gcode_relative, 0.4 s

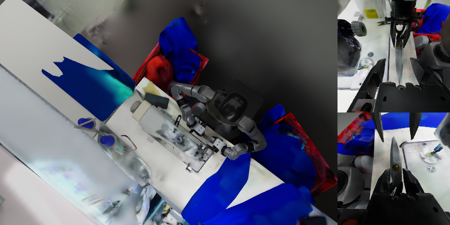R 153 0 49, 6 80 -59, 99 -10 -3, 25. L 160 64 85, 0 -76 -64, -100 -1 1, 54. Camera 373 -112 1451, -14 -11 -98, -62 79 0

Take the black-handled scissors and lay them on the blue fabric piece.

T1 G91 G1 X-0.4 Y1.0 Z-0.5 A0.4 B-0.1 C0.1 S0.0
T2 G91 G1 X-0.4 Y-0.6 Z-0.4 A-0.1 B0.2 C-0.6 S53.4
